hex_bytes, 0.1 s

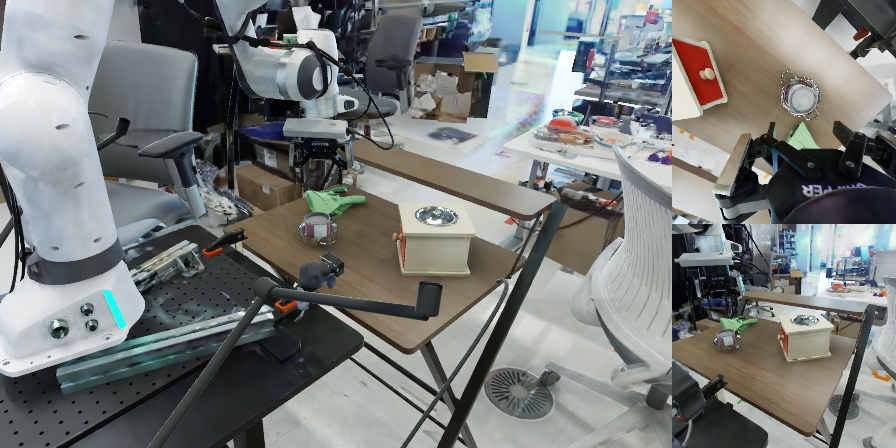R -34 453 1053, 2 100 1, -99 2 17, 89. Camera 600, 0 47 88, 100 0 0

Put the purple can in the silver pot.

7FF8047EF800800800000
